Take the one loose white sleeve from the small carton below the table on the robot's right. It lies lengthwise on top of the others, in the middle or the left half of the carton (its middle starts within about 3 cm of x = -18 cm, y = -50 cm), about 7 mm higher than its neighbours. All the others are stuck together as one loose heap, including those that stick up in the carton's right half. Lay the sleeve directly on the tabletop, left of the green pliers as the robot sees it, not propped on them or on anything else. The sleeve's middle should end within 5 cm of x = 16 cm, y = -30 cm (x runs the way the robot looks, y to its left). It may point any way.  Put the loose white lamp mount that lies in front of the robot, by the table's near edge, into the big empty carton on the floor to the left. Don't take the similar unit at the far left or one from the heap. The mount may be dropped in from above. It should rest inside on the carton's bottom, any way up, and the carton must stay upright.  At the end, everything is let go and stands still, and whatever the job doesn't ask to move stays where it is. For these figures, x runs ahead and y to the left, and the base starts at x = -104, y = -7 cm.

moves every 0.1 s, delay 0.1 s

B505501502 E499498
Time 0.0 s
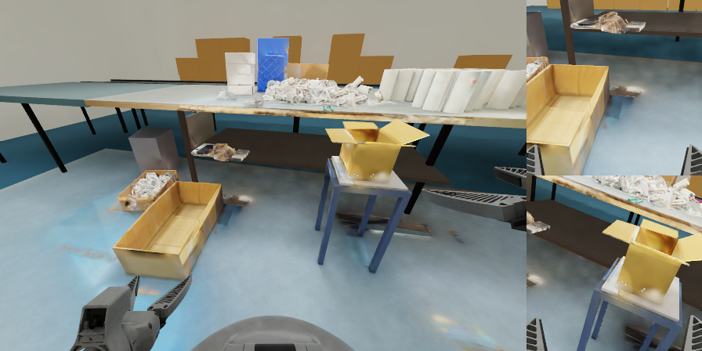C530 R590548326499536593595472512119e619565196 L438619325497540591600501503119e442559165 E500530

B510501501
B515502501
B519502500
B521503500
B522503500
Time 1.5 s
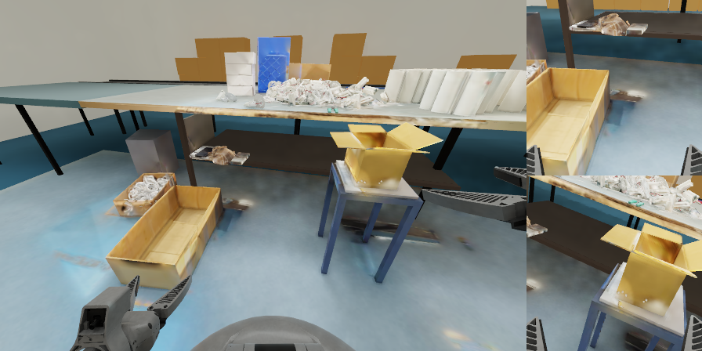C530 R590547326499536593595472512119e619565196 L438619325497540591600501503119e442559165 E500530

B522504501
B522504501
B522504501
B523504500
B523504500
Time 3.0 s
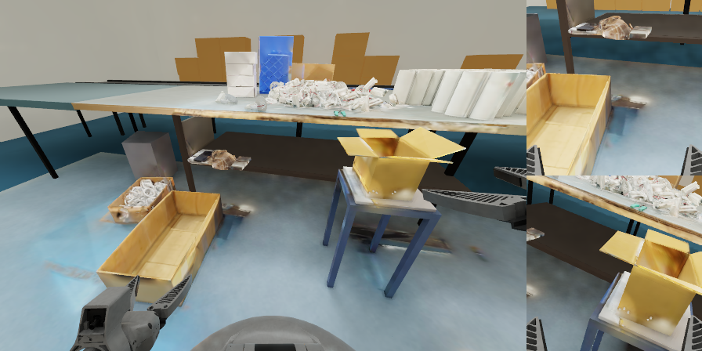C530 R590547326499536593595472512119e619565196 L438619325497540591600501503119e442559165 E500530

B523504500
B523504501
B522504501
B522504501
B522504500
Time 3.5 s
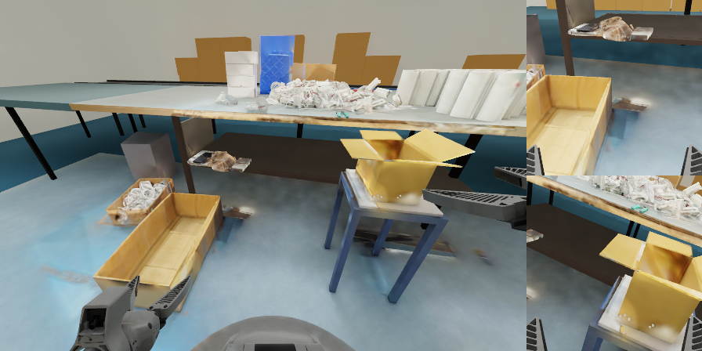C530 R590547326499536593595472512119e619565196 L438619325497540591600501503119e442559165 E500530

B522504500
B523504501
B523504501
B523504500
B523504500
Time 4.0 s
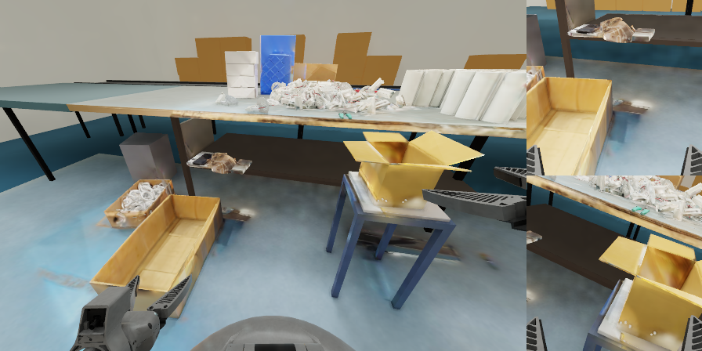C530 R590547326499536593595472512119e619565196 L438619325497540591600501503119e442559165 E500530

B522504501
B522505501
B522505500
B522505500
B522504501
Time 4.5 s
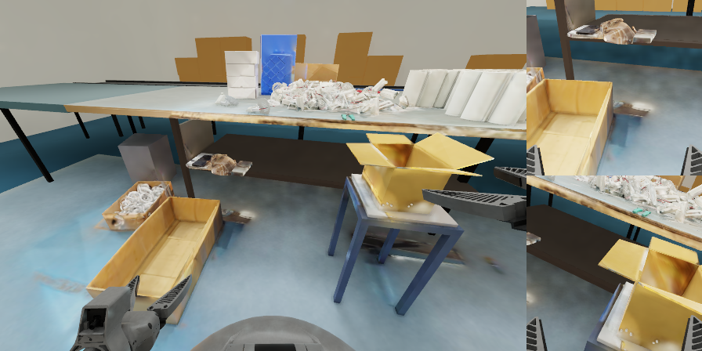C530 R590547326499536593595472512119e619565196 L438619325497540591600501503119e442559165 E500530

B522504501
B523504501
B523504500
B523504500
B523504501
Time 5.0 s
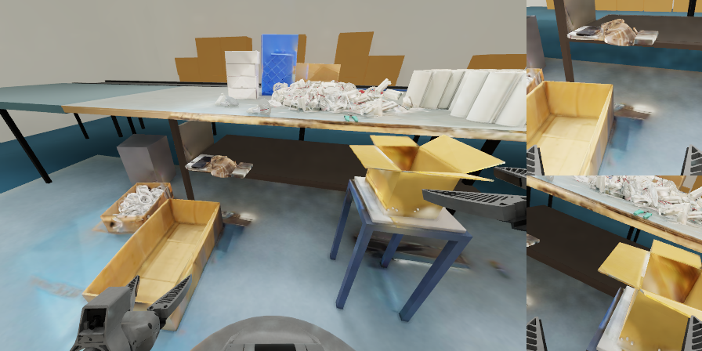C530 R590547326499536593595472512119e619565196 L438619325497540591600501503119e442559164 E500530

B522504501
B522504500
B522504500
B522504500
B522504501
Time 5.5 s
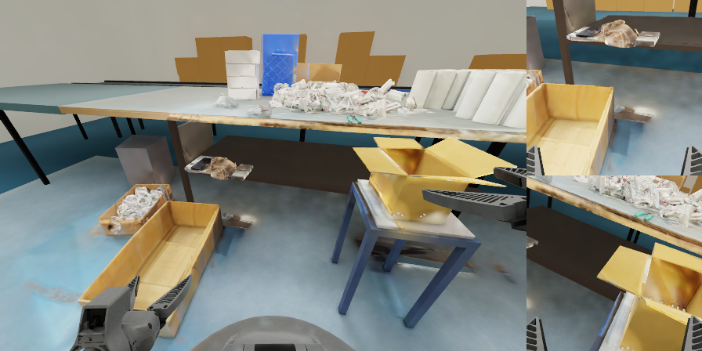C530 R590547326499536593595472512119e619565196 L438619325497540591600501503119e442559165 E500530

B522504501
B523505501
B523505501
B523505500
B523504500
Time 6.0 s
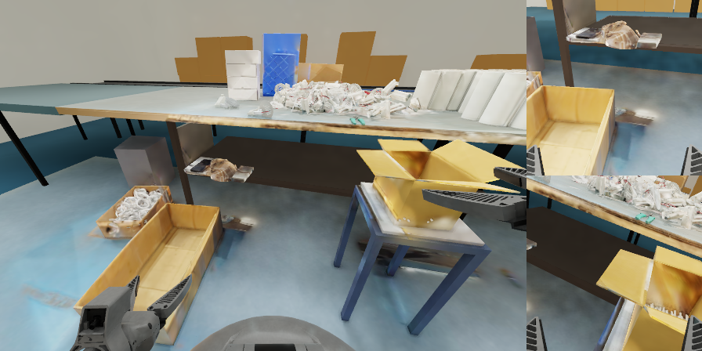C530 R590547326499536593595472512119e619565196 L438619325497540591600501503119e442559165 E500530

B522504500
B522504501
B522504501
B522504500
B523504500
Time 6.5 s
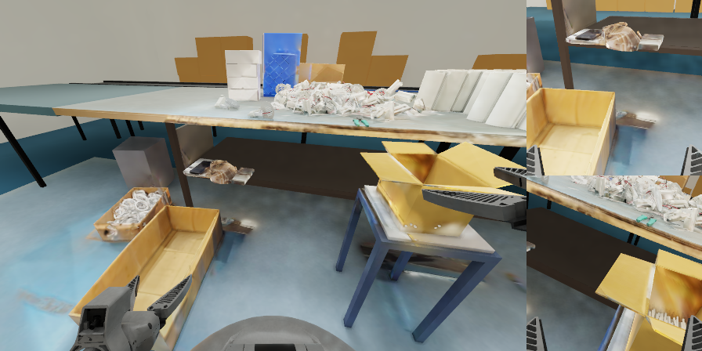C530 R590547326499536593595472512119e619565196 L438619325497540591600501503119e442559165 E500530

B523504501
B523504501
B523504501
B522504500
B522504500
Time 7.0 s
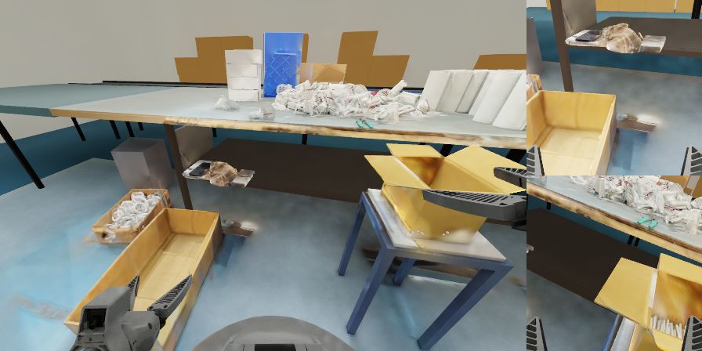C530 R590547326499536593595472512119e619565196 L438619325497540591600501503119e442559165 E500530

B522504501
B522505501
B523505501
B523505500
B523504500
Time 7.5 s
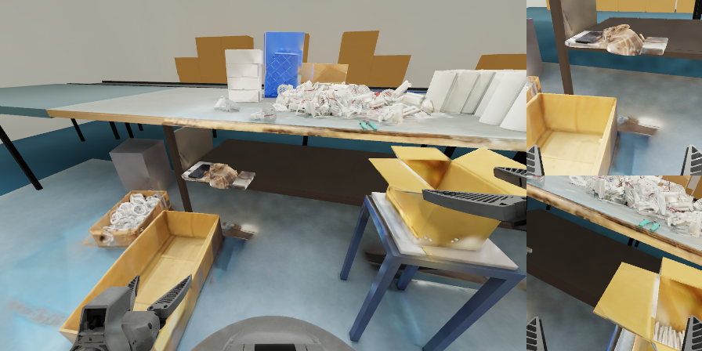C530 R590547326499536593595472512119e619565196 L438619325497540591600501503119e442559165 E500530

B522504501
B522504501
B522504500
B522504500
B523504501
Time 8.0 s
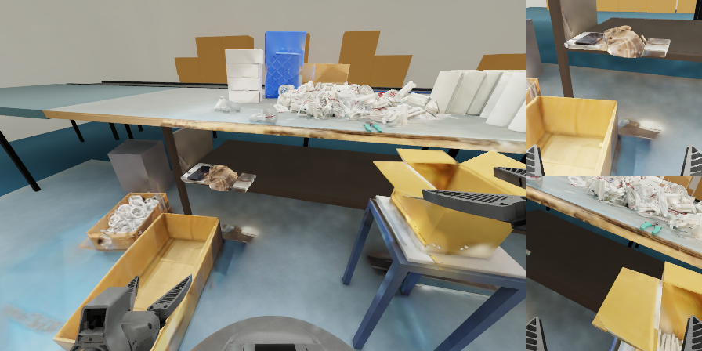C530 R590547326499536593595472512119e619565196 L438619325497540591600501503119e442559165 E500530

B523504501
B523504500
B523504500
B522504501
B522504501
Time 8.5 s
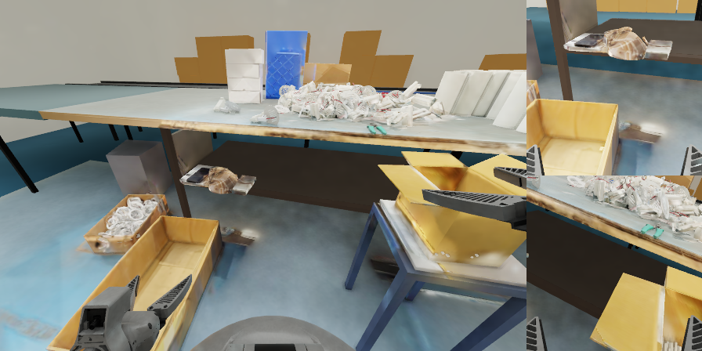C530 R590547326499536593595472512119e619565196 L438619325497540591600501503119e442559165 E500530

B522504500
B522504500
B522505501
B518504501
B513503500
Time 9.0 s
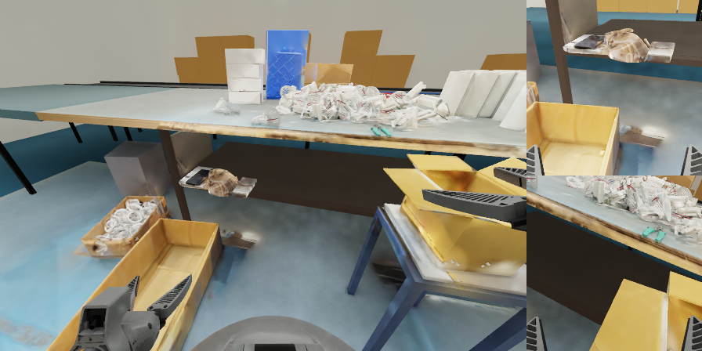C530 R590547326499536593595472512119e619565195 L438619325497540591600501503119e442559164 E500530

B508503500
B505502500
hold
hold
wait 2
L505490519502503499460
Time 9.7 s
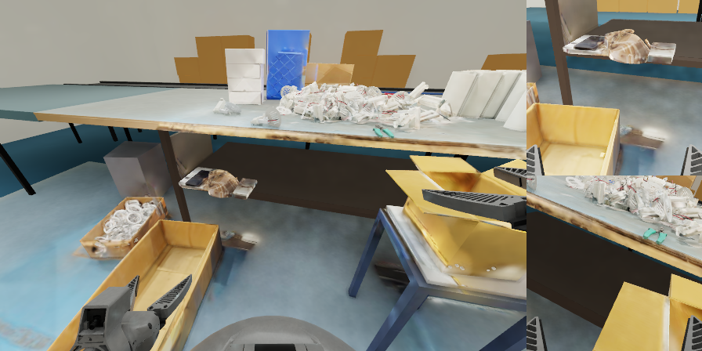C530 R590547326499536593595472512119e619565196 L438619325497540591600501503119e441563167 E500530

L509479539503506498460
L513471551505507497460
L514468553506507497478
L514468553506507497486
L514467553506508497500
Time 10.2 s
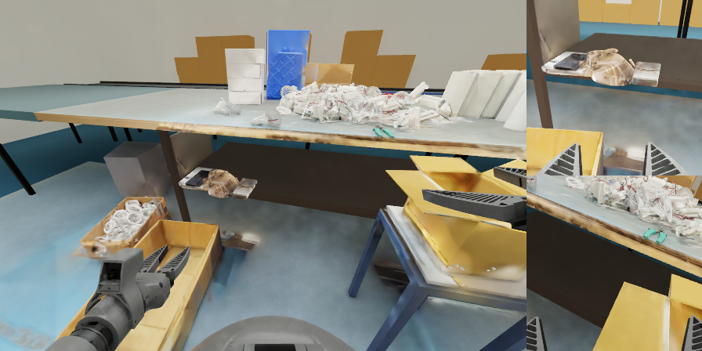C530 R590547326499536593595472512119e619565196 L443608346508535593600497493052e435583183 E500530

L513468552506508497500
L512469552505507498500
L512469552505507498500
L511468552506507498500e479522570
L510469552506507497500e480514566
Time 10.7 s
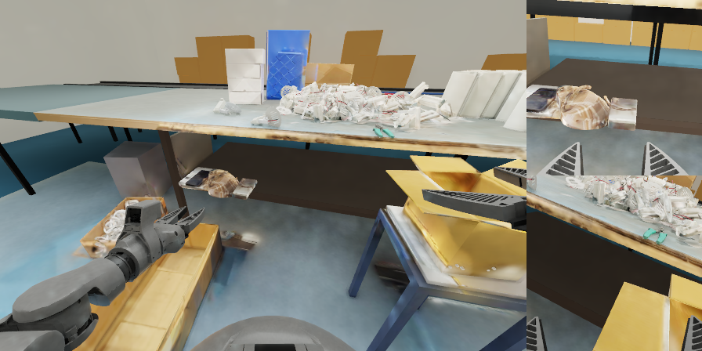C530 R590547326499536593595472512119e619565196 L450594371522526594598493479052e427602214 E500530

L509470551505507498500
L510470550505507498500
L513469550505507497500
L514469550504507497500
L515467549503508498500
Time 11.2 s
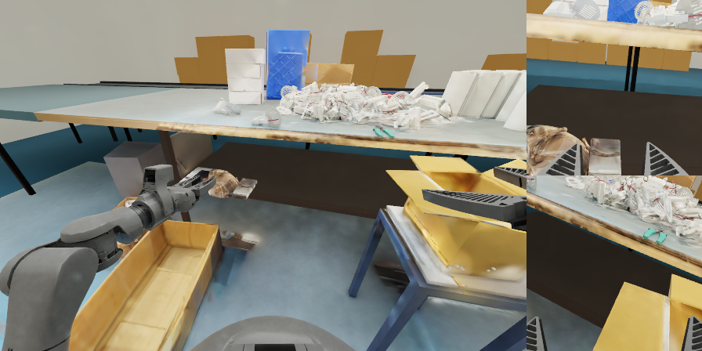C530 R590547326499536593595472512119e619565196 L455581395534518592594490467052e419604244 E500530

L517466547502508498500
L517465545501508498500
L520464543500509498500e485471561
L521463542499509499500e485464560
L521463541497509500500
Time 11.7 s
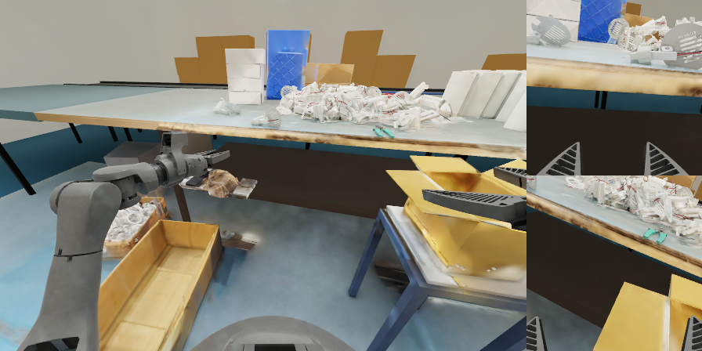C530 R590547326499536593595472512119e619565196 L466567416548517586587487453052e414593273 E500530

L523461539496509499500
L524458537496509499500
L525458536496510499500
L524457536496510499500
L522456537496509499500
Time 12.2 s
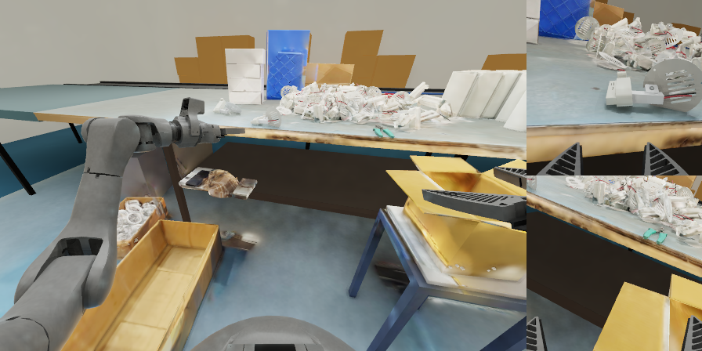C530 R590547326499536593595472512119e619565196 L480552434563524574578480440052e413571298 E500530

L511467524499504500500
L499479510
L498495502e496494500
L498500501e496496499
L497500501
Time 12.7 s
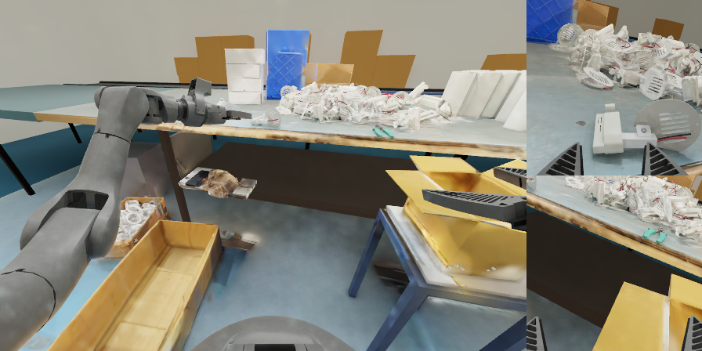C530 R590547326499536593595472512119e619565196 L483544440566524571575480437052e413557306 E500530

L498499501
hold
hold
hold
hold
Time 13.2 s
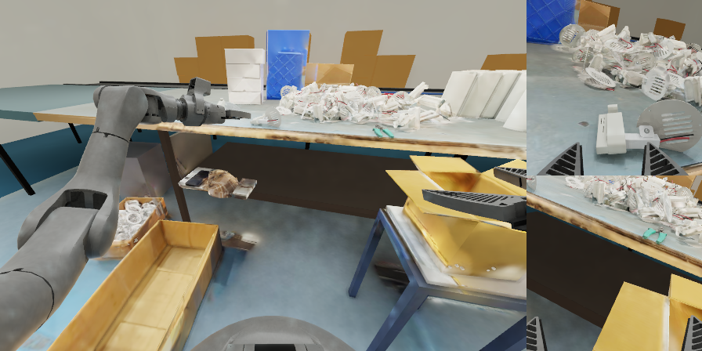C530 R590547326499536593595472512119e619565196 L483544440566524571575480437052e413557307 E500530

hold
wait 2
L511509510500498500500
L521516519500495500500
L524515519500497499500
L521511516
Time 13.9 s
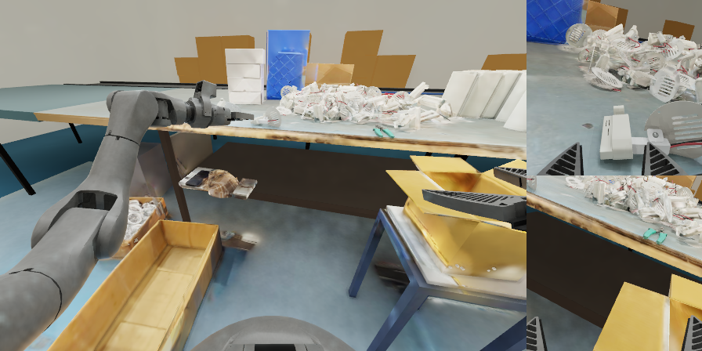C530 R590547326499536593595472512119e619565196 L488548445563524574578479441052e417558308 E500530

L513507515
L511503512
L507501506
L504500502
hold
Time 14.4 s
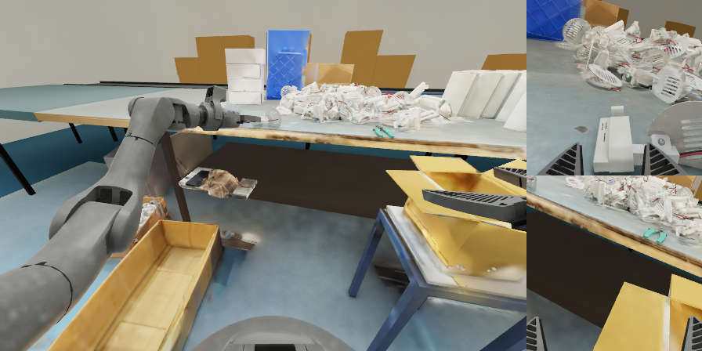C530 R590547326499536593595472512119e619565196 L492550450563523574578479441052e421557311 E500530

hold
hold
hold
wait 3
L500500500500499500460
L500500500500499500460
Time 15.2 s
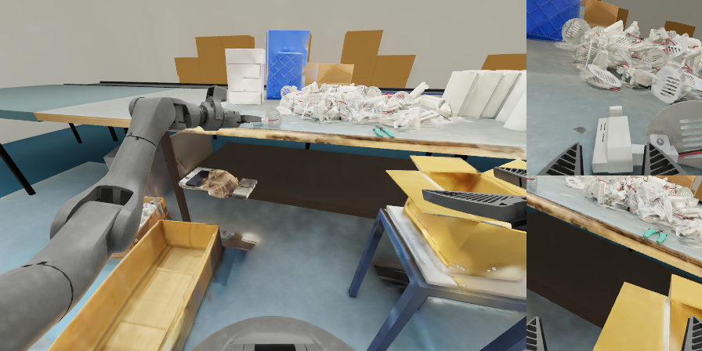C530 R590547326499536593595472512119e619565196 L493550450563523574578479441033e421557311 E500530

L500500499500500500467
L498500500499500500469
L499500500499500500469
L498500500500499500469
hold
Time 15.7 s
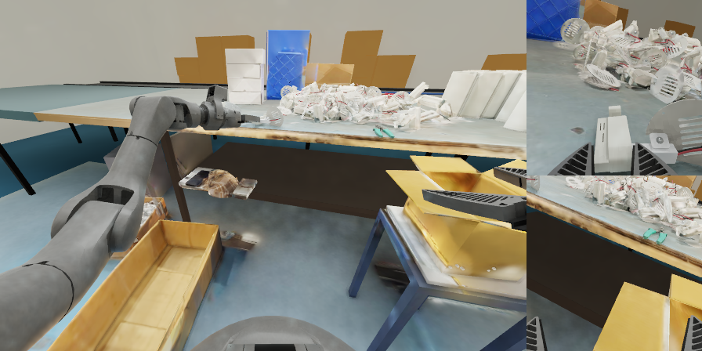C530 R590547326499536593595472512119e619565196 L493550450562524574578479441032e421557311 E500530

hold
hold
hold
L496486494502499499490
L490472488504498497490
L481476473505496498490
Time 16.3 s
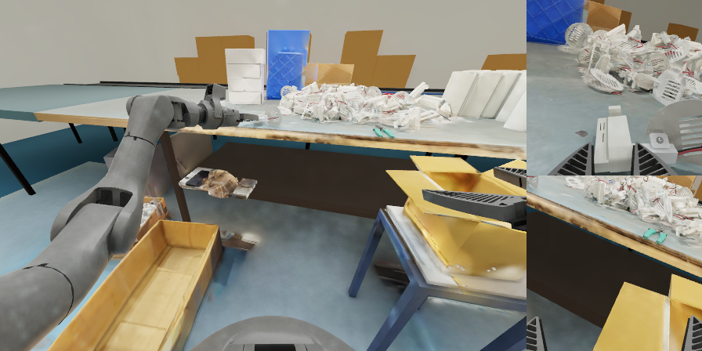C530 R590547326499536593595472512119e619565196 L490544448562520576579479442032e420561308 E500530

L472490463504493501490
L469501456502491502490
L469503453502490502490
L470506453502490502490
L470510454501491502490e489529467
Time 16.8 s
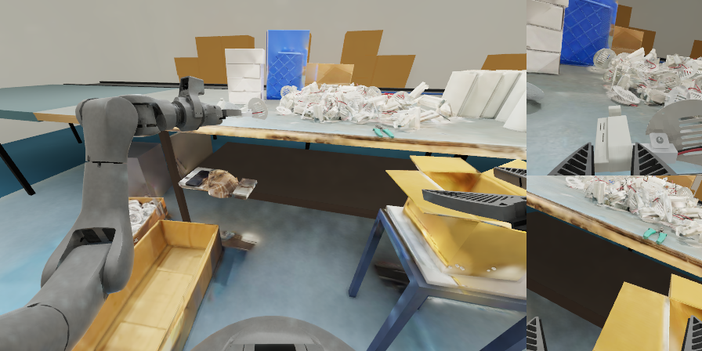C530 R590547326499536593595472512119e619565196 L473539428547517587588484455032e417577297 E500530

L468521460499490503490e478522462
L460531466498487504490
L462541473496487503490
L467546477495489503490e493521463
L468548479494489502490e494519463
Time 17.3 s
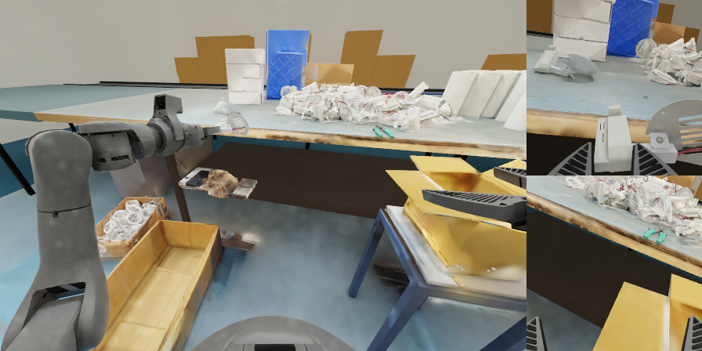C530 R590547326499536593595472512119e619565196 L456554412529522593596487474032e413589280 E500530

L467546479495488502490
L468546480495489502490
L468545480495489502490
L467545480495488502490e492509459
L468545479495488501490e488505457
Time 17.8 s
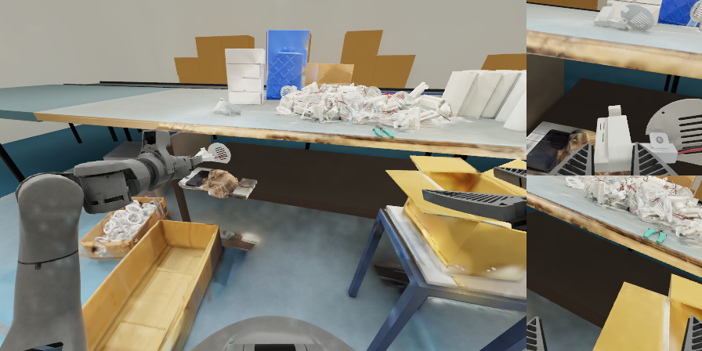C530 R590547326499536593595472512119e619565196 L438575403508531595599489495032e412597263 E500530

L468546479495489502490
L469546479495489502490
L467546479495488502490
L469546479495488501490e496501466
L469546479495489501490e496499468
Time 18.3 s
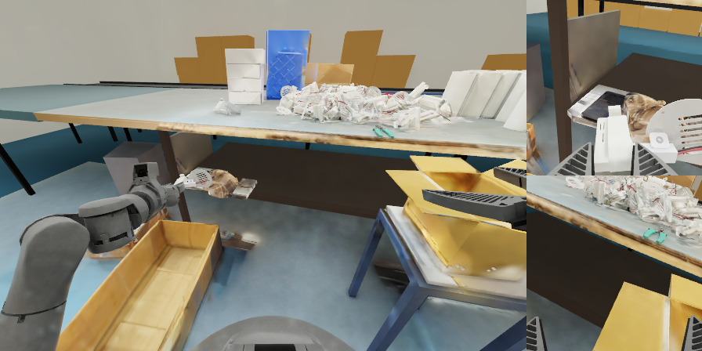C530 R590547326499536593595472512119e619565196 L421597393487538591598493517032e410599246 E500530

L468546479495489502490
L468548479494490501490
L469548479494490500490
L468548479494490500490
L469548479495491499490
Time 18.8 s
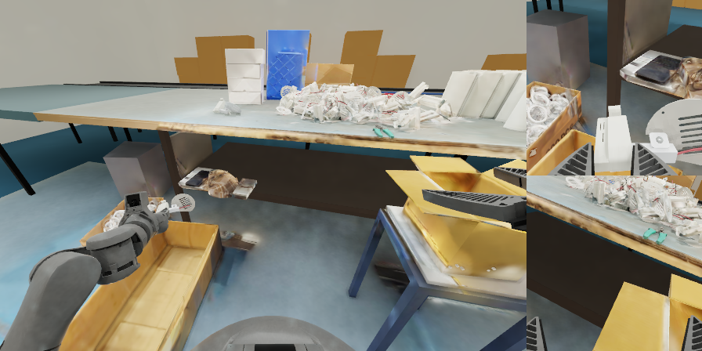C530 R590547326499536593595472512119e619565196 L405619383471546584594497534032e411600234 E500530

L470548479495492499490e510504481
L471548479494493499490e511504484
L471548479494493498490
L471547479494493497490
L471548479494494497490
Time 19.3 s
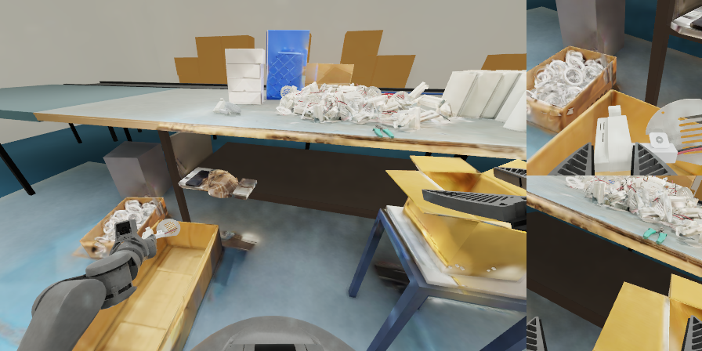C530 R590547326499536593595472512119e619565196 L391643373462555574589499546032e414601227 E500530

L471548480494495497490
L471548480494495497490
L470547480495495497490
L470546480495496497490
L470546480494496497490
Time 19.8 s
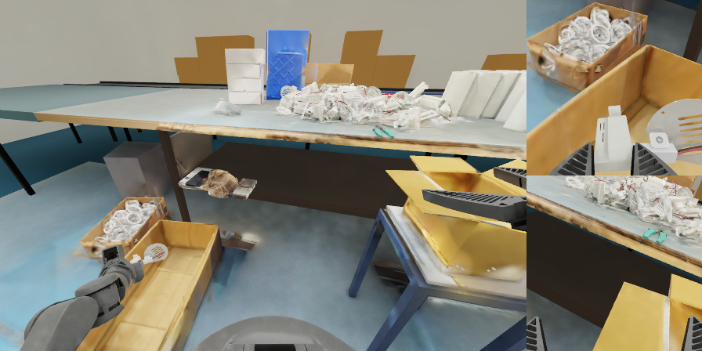C530 R590547326499536593595472512119e619565196 L377667363461565565585499553032e413600224 E500530

L470546480494496497490
L470545482495496497490
L480525490497497499490
L491506498
L497497503
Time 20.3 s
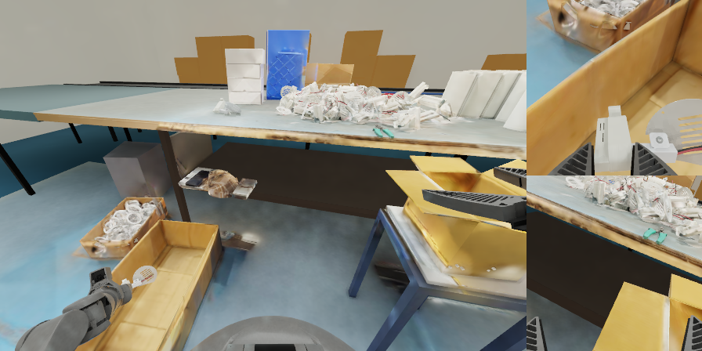C530 R590547326499536593595472512119e619565196 L368684355461571558582500557032e412599225 E500530

L497498501
L497498501
L498498501
hold
hold
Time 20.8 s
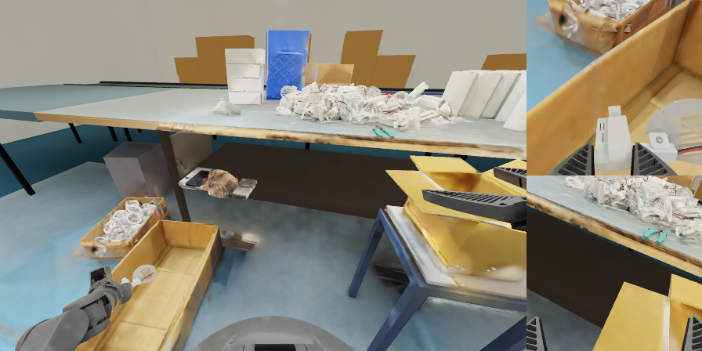C530 R590547326499536593595472512119e619565196 L367684356460571558582500557032e412599226 E500530

hold
L500500500500500500540
L500500500500500500540
L500500500500500500540
L500500500500500500514
L500500500500500500505
hold
